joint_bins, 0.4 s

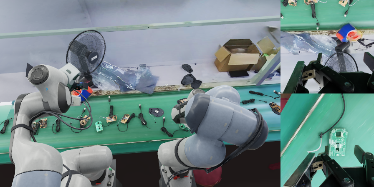R joints 0 -13 -29 -174 -20 163 40, 275 -341 56, 1 1 -100, 76 65 1, 59. L joints 4 -62 6 -158 2 125 9, 352 288 404, 47 1 -88, 1 100 1, 88. Camera -194 -30 1113, 56 -2 -82, -7 -100 -3

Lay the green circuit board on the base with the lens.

126 129 131 128 130 128 127 170 128 128 128 128 128 128 128 255
